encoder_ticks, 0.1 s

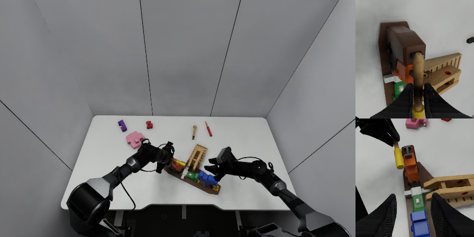R joints 18 73 -40 66 38 -82, 259 -99 213, 39 72 -58, 83 -55 -13, 34. L joints -32 90 -62 -7 38 -92, 311 77 162, 33 -34 -88, 81 -37 45, 9. Camera -101 59 970, 63 -2 -77, 0 -100 2
2247,2874,1598,2794,2483,1114,34,1682,3066,1343,1968,2483,997,9

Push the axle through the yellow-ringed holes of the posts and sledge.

2237,2912,1572,2830,2502,1073,33,1644,3085,1299,2006,2481,986,0
